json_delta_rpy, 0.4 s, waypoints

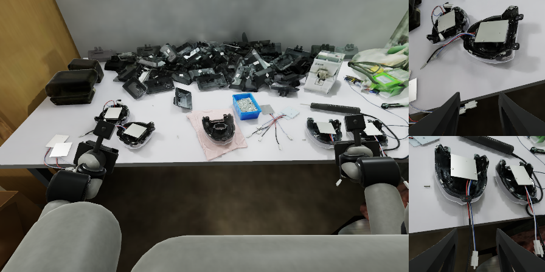R 487 -400 133, 76 -39 -53, -21 -91 36, 40. L 479 360 131, 84 9 -54, -14 -92 -36, 41. Base. Camera 63 59 612, 70 0 -71, 0 -100 0

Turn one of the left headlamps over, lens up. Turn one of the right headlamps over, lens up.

{"right": {"rotation": {"roll": -0.1, "pitch": 0.0, "yaw": -0.1}, "grip": 0.45}, "left": {"position": {"x": 0.0, "y": 0.1, "z": 0.0}, "rotation": {"roll": 0.0, "pitch": -0.1, "yaw": 0.0}}, "base": {"forward": 18.5, "left": 4.6, "turn_left": 0.0}}
